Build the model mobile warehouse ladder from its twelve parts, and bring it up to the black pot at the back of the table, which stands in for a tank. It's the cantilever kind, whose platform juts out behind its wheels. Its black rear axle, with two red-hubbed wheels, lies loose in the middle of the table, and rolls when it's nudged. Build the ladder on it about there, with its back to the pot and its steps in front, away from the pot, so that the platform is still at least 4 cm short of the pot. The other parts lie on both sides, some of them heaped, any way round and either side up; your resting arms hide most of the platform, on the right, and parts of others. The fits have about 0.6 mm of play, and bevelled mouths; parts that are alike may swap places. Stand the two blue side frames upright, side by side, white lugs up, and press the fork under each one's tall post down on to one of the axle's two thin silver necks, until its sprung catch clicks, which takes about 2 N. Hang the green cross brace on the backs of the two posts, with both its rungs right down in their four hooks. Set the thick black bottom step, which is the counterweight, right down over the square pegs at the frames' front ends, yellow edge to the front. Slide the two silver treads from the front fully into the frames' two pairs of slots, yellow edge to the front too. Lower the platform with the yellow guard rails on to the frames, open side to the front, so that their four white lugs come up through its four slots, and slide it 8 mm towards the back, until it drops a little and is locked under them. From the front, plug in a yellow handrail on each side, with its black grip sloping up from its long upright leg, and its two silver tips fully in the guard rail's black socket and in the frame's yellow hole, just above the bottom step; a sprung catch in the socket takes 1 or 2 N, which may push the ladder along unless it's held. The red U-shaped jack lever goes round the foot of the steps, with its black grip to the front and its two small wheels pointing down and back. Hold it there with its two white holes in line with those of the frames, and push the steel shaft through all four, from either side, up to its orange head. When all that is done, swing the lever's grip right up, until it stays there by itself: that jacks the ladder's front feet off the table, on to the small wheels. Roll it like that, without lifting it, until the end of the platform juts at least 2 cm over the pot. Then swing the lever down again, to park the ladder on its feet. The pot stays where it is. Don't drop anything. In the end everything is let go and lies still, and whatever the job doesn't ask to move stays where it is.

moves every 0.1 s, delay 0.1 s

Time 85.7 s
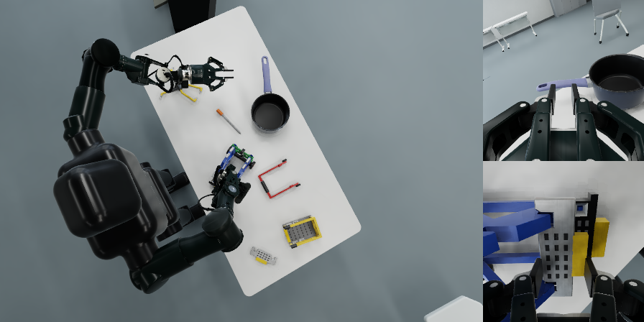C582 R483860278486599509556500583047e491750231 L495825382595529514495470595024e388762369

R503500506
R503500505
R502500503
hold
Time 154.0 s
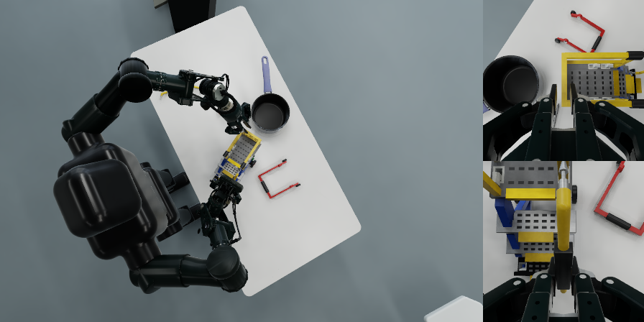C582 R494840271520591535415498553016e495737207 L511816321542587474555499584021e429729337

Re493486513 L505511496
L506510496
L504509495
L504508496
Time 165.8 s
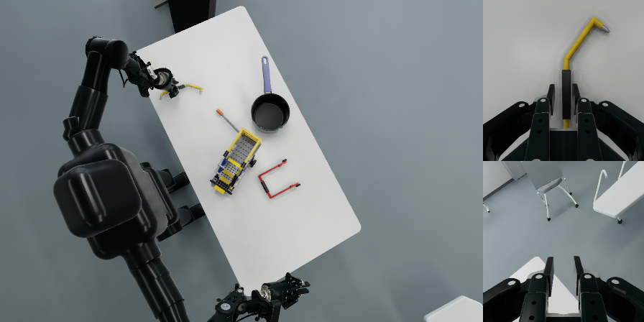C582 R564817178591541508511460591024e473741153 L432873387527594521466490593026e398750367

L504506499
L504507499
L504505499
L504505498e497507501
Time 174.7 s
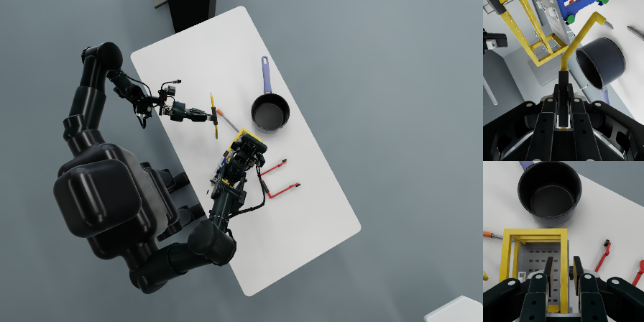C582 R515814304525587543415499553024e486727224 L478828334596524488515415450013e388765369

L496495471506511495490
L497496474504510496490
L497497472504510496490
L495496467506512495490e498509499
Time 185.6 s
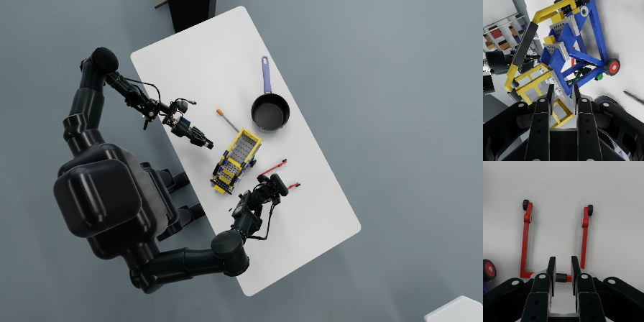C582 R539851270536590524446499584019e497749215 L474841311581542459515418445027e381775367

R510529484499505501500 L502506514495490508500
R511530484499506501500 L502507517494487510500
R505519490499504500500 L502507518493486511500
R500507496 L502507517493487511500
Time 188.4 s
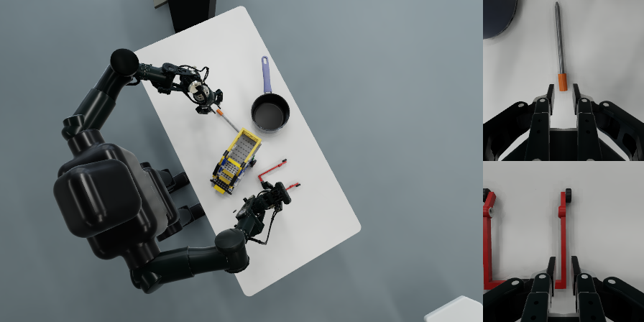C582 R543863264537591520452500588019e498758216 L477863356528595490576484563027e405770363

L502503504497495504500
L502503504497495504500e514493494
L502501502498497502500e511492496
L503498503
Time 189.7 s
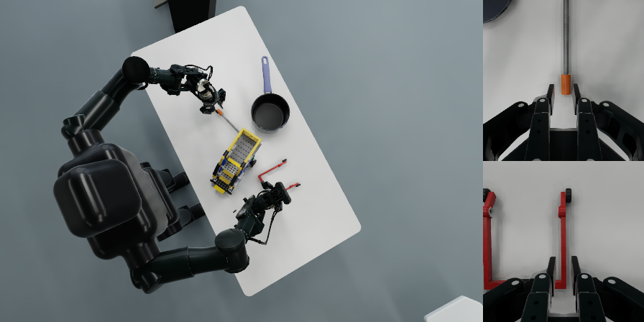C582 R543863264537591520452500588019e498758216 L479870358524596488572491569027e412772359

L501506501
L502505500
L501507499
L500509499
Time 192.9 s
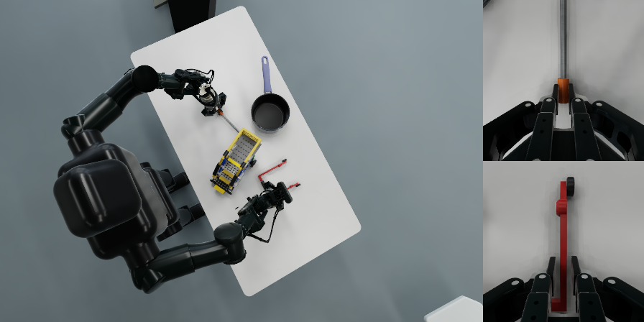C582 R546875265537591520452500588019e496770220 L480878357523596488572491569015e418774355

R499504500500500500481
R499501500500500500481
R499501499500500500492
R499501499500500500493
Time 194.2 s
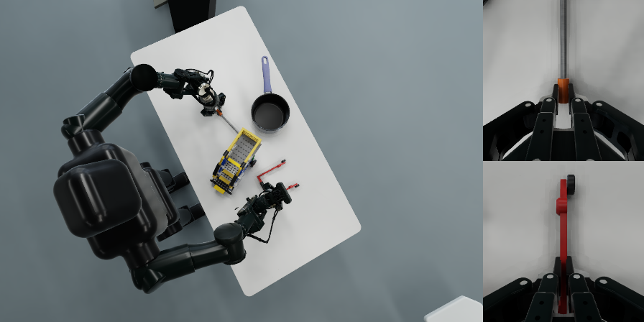C582 R545875264536591520452500588007e496769219 L479876357523597487573492568015e417772356

R496464497501500500493 L497467502
R493473485498499503493 L491475492498498501490
R491481475496498504493 L486484483496497502490e493479507
R493488477497499503493 L487491484496498502490e497483504
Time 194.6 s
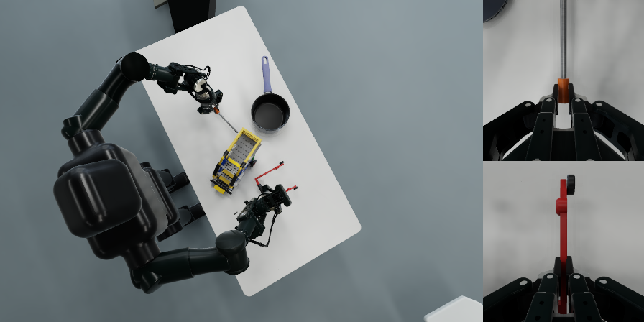C582 R541865260533593518451500587007e498758214 L475865354522597486571494570015e413764361

R491491477497499504493 L485495485497498503490
R487494472496498505493 L482497478495497504490
R486494469495498506493 L479498473494496504490
R492495481497499503493 L487499484497497502490
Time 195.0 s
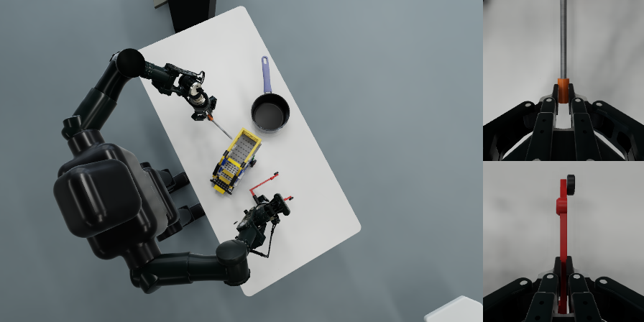C582 R536863248526596513449502586007e499752207 L468864345518596480568503573015e411759362

R491494484498499503493 L485499483496498503490e500491500
R483494477497499506493 L482499477495497504490e500489500
R480493472496499507493e498490477 L479498474495497504490
R489494483498499504493e499494483 L486498484497498502490
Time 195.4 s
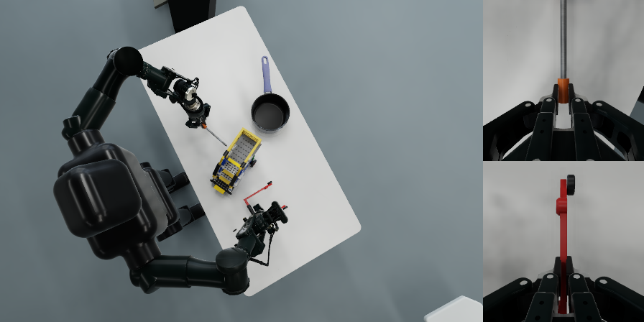C582 R531861240519598509447503585007e498748203 L462864338514596475565510575015e410757363

R486495485499500504493 L485499483496497503490
R478494481498500506493 L482499477495496504490e500493500
R475493476498500508493 L478499472494496504490e501492499
R486494485499500505493 L486499484497499502490
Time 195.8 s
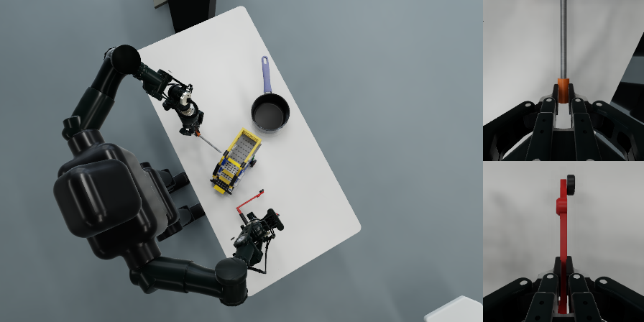C582 R522860230509599505446501584007e497745196 L454863327511594468560519578015e408756364

R484494487499500504493 L487499484497498503490
R476492485499499506493 L483499480496497504490
R472492480498500508493 L479499474494497504490
R484494489499500505493 L486500484496498502490e505493498
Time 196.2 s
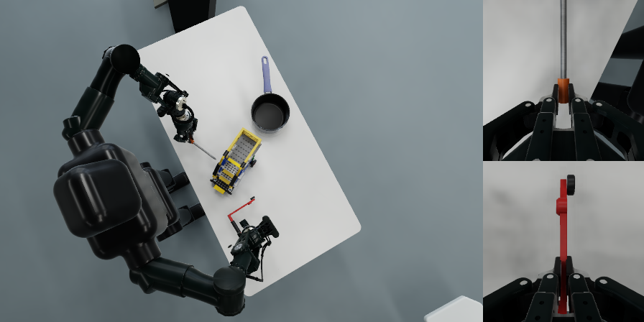C582 R513858222500600502446499584007e496742190 L448863319508593463557526578015e407755364

R482494491500500505493 L489500487497498502490e508491496
R474492488500500507493 L489499487498498502490
R468491485500500508493 L487499482497498503490
R481493492500500505493 L490500489498499502490
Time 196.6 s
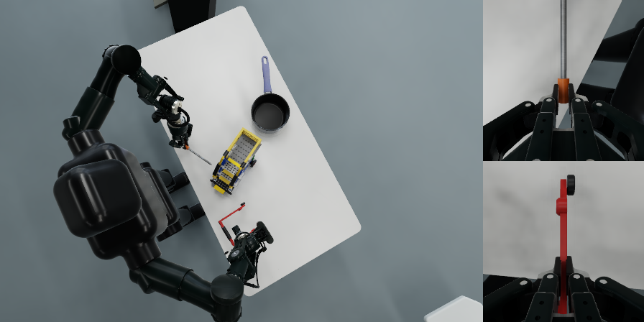C582 R503855216491600500446495584007e494740185 L443862313506591459553532579015e408754364

R480492494501500505493 L496500495
R473490493501500507493e493498483 Le507494496
R467490491501500509493 Le508493496
R480493496501500505493
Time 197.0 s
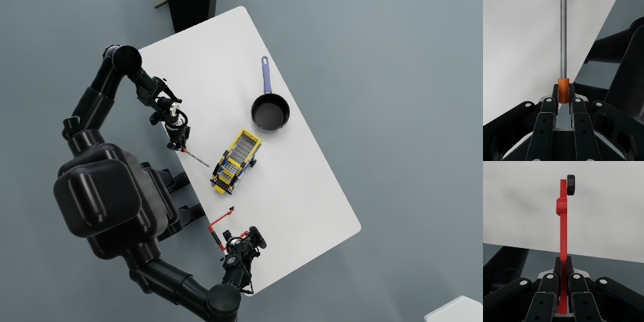C582 R494853213482598500446490584007e492738180 L441862311506590458552533579015e409753363

R479492497501500505493
R472490496501499507493
R466488495501499508493
R479492498501500505493
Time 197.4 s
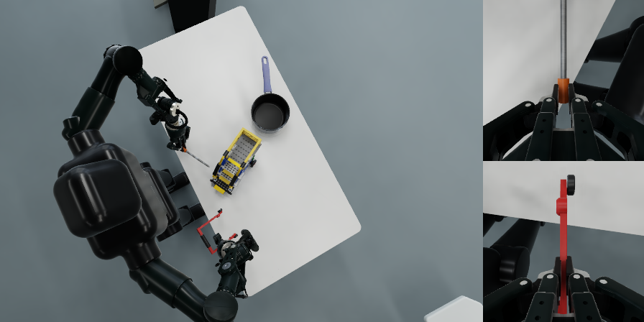C582 R481849210471596501447483583007e489737175 L441862311506591458552533578015e410752363

R479491500502499505493 Le506495496
R472488500502499507493 Le506494496
R466486500502499508493
R480491501502499504493
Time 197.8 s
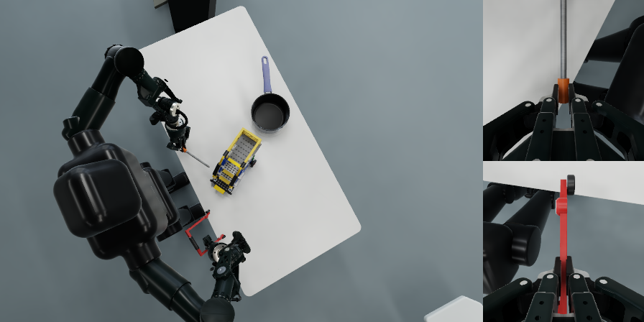C582 R470845209462592502448477583007e487736172 L441862311505591458553533578015e411751362

R480490504502497504493
R473486506502495505493
R471486506502494505493
R489492512501492498493
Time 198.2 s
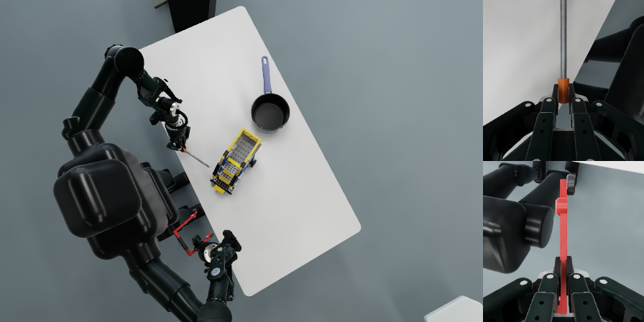C582 R461841210456590503447472580007e485735170 L441862311505591458552533578015e411751362

R504496518500489492493
R517501522500488489493e512487539
R525506523500490488493e511490540
R526507521500492489493
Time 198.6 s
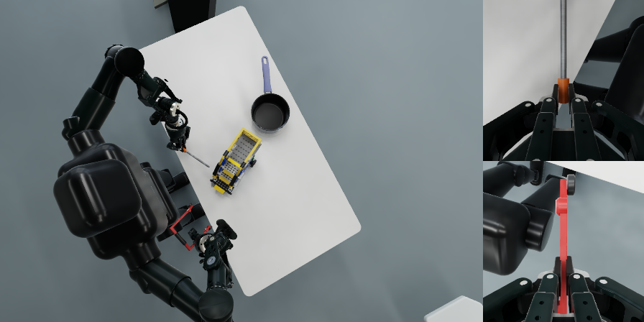C582 R462840217465593497434477572007e489731180 L441862311505591458552533578015e411751362

R524506522501493490493 Le504497497
R524506526501494489493 Le504497497
R524507528502494489493
R514504517501496494493
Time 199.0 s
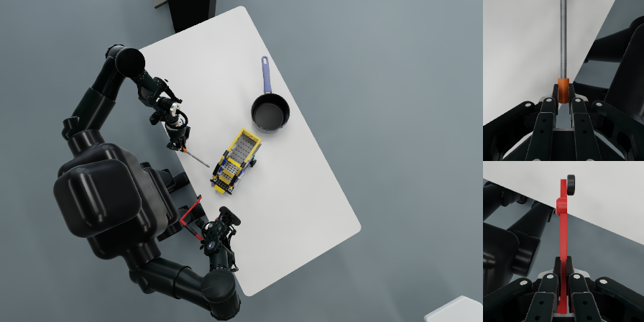C582 R472843227480598496425487565007e491730193 L441862311505591458552533578015e412750361

R512504519502496494493e500496524
R516504528503495492493e499495531
R519504533503494491493
R511502522502497494493
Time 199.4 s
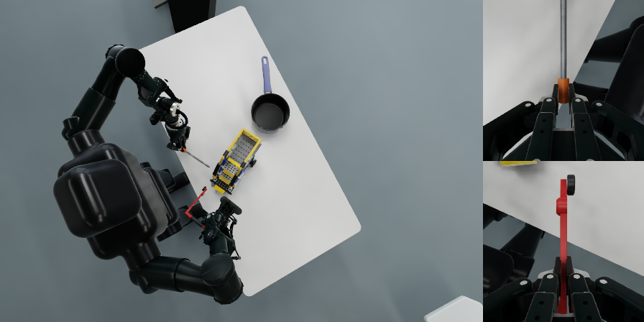C582 R478845236490599498420493560007e492730202 L441862311505591458552533578015e412750361

R509504521503497495493
R511506526504496494493
R510505524503497495493e496500524
R507509516501498497493e497502523
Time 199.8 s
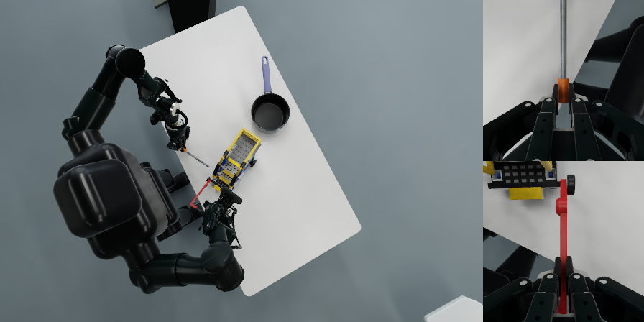C582 R482847246497600503418496556007e492731210 L441862311505591458552533578015e412750361

R507512512
R505512509
R502507506
R502506505
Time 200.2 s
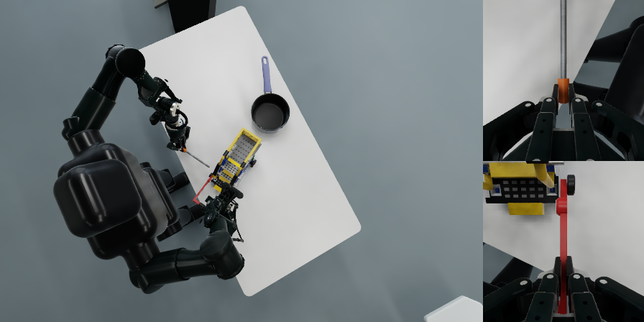C582 R484851250500600503417498555007e492733216 L441862311505591458552533578015e412750361

R502507505
R502507505
R502506505
R502506505e498502508
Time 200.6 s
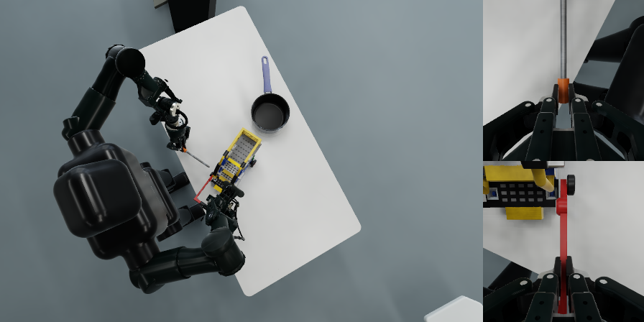C582 R485854251500600503417498555007e493736218 L441862311505591458552533578015e412750361

R502506504e498502508
R503504503
R502502503
hold
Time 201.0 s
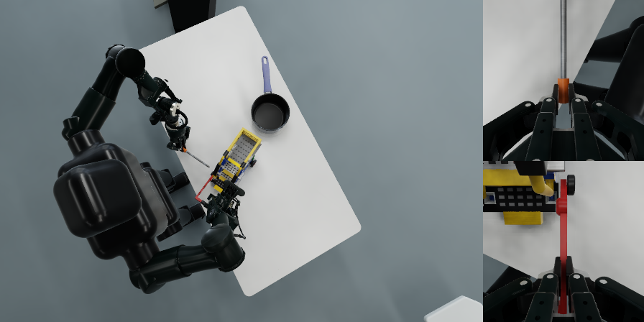C582 R485856252500600503417498555007e492737220 L441862311505591458552533578015e412750361

hold
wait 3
R502502504501499499493
R504506508
R504509508
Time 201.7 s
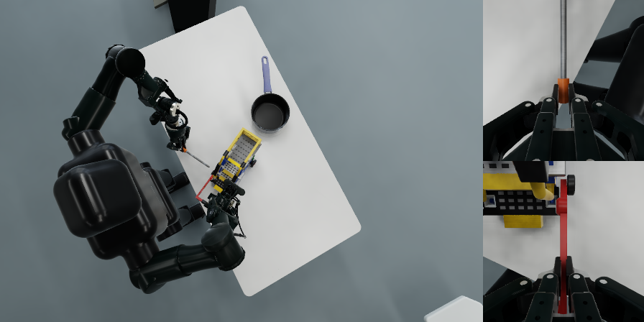C582 R486857253500600504416498555007e492738221 L441862311505591458552533578015e412750361

R504510508
R504510508
R504510508
R504509507
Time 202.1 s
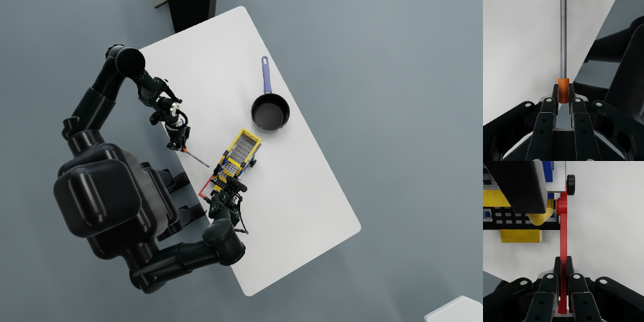C582 R488861257501600504416498555007e493741224 L441862311505591458552533578015e412750361

R503508506
R502506504
R501505503
R501506504e504510497
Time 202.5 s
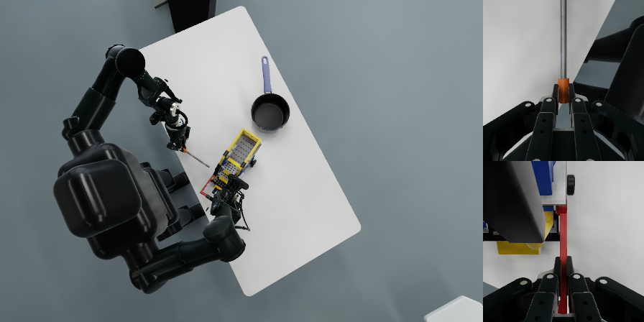C582 R490863259501600504416498555007e493745226 L441862311505591458552533578015e412750361

R501505503e504511496
R501506501
R501507501
R500505501
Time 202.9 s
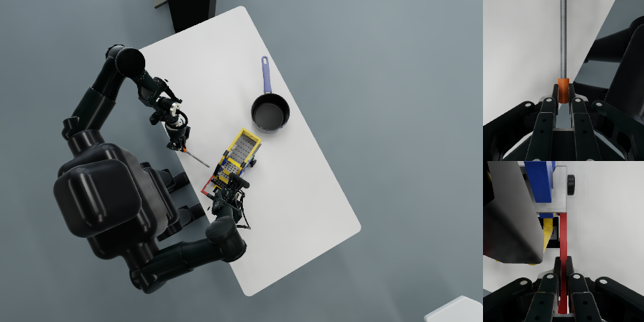C582 R491865260501600504416498555007e494748225 L441862311505591458552533578015e412750361

R499502500
hold
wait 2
L503506498
L506511495
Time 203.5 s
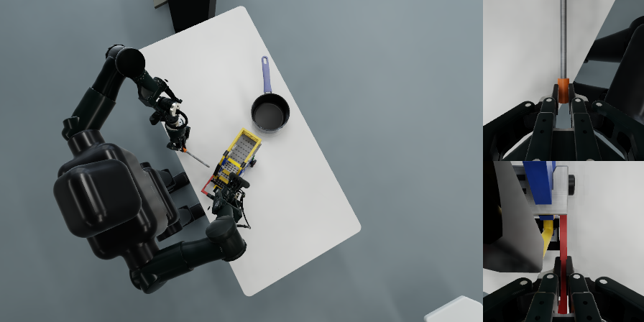C582 R491866260500600504416498555007e494749225 L441863311505591458552533578015e413751361

L506512494
L503506496
L503505497
L504506497
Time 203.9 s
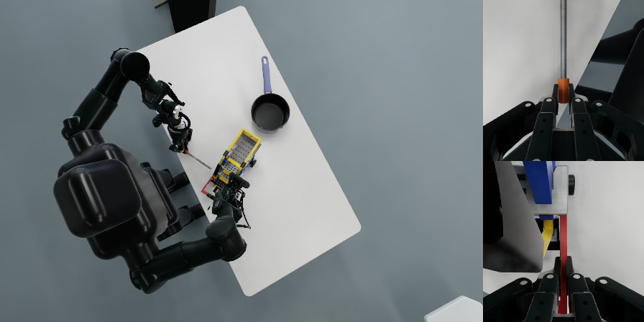C582 R491866260500600504416498555007e494749225 L443866309505591458552533578015e415754360

L504507497
L504507497
L504506497
L504506497
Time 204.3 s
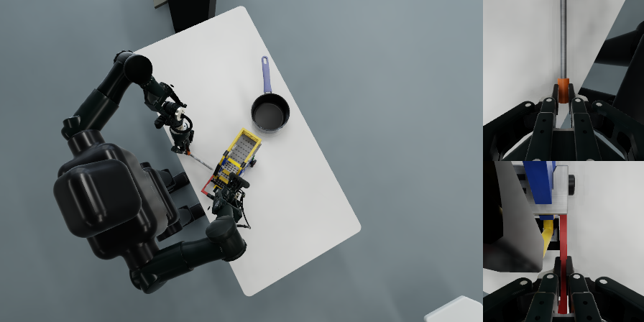C582 R491866260500600504416498555007e494749225 L444869309505591458552533578015e417756359

L502504497
L501501498
hold
hold
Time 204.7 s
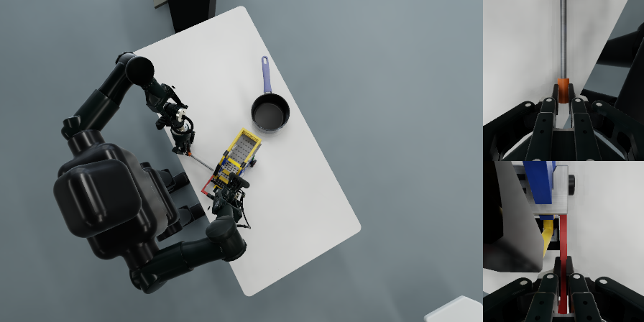C582 R491866260500600504416498555007e494749225 L445870308505591458552533578015e418757358

hold
L504500497
L506501495500499500490
L507501494
L507501494
L508500494
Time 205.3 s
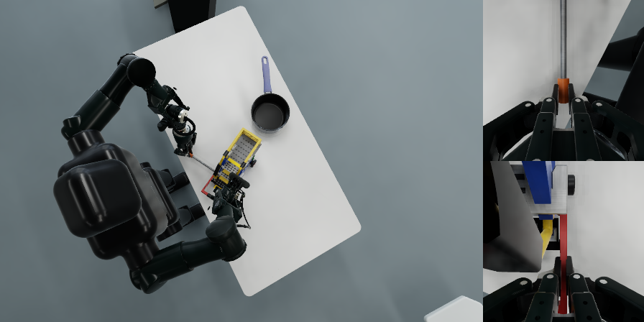C582 R491866260501600504416499555007e494749225 L447870306506591458552533579015e419758357

L509500494
L508500495
L509500494
L510500494
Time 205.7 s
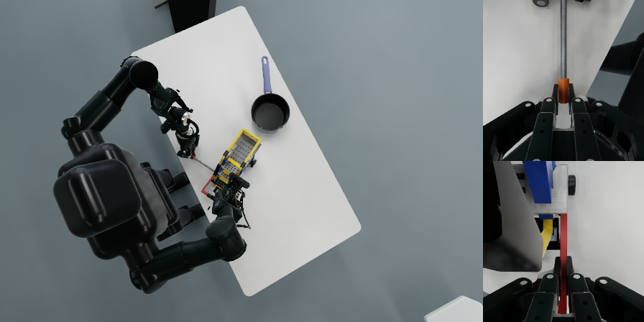C582 R491866260500600504416498555007e494749225 L451870304506591458552533579015e421759355

L510499493
L513499491
L516500490
L518500488
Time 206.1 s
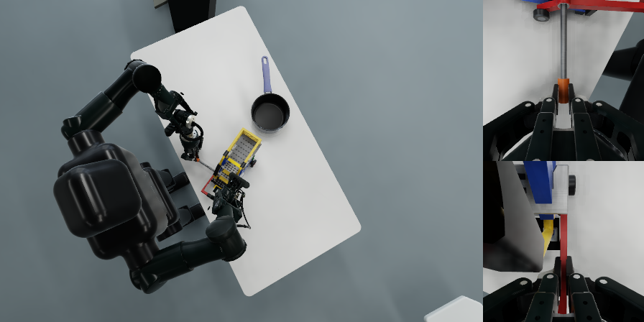C582 R491866260500600504416498555007e494749225 L455870301506591458551533579015e424760352

L518499488
L518499488
L518499488e514500483
L517500489e513499484
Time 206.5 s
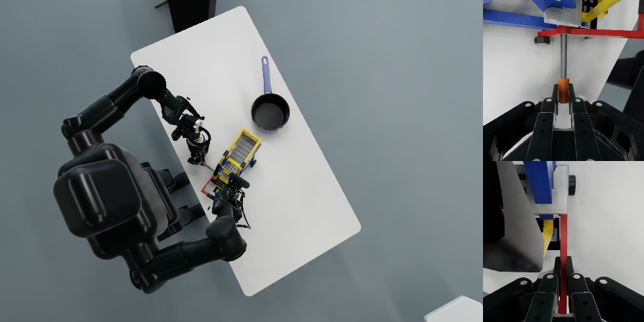C582 R490866260500600504416498555007e494749225 L462870296506591458551534579015e428761348

L514500491
L511500492
L511500493
L507500496
